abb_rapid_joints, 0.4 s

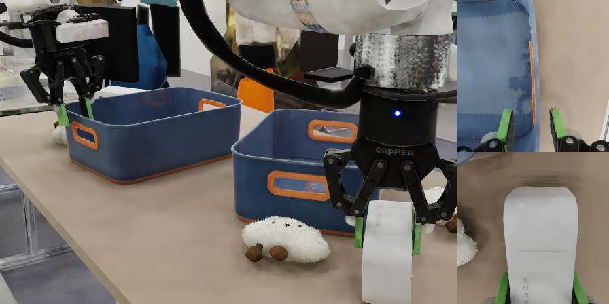R joints 14 -2 -9 -139 -1 136 -36, 480 -370 52, 1 0 -100, 67 -74 1, 47. L joints -36 -27 4 -159 -7 143 55, 333 175 89, 11 -19 -98, -98 -17 -8, 33. Camera 34 -756 327, 51 80 -30, 84 -54 1
T_ROB_R: MoveAbsJ [13.9,-2.4,-9.2,-139.0,-0.6,135.7,-35.5], vmax, fine, tool0;
T_ROB_R: g_MoveTo 47.4;
T_ROB_L: MoveAbsJ [-36.1,-27.3,3.6,-159.4,-6.6,142.8,55.0], vmax, fine, tool0;
T_ROB_L: g_MoveTo 33.1;

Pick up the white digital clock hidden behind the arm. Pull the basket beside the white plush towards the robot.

T_ROB_R: MoveAbsJ [13.9,-3.1,-9.2,-138.6,-0.7,134.7,-35.4], vmax, fine, tool0;
T_ROB_R: g_MoveTo 7.4;
T_ROB_L: MoveAbsJ [-35.9,-28.2,3.4,-159.2,-6.2,141.6,54.6], vmax, fine, tool0;
T_ROB_L: g_MoveTo 33.8;
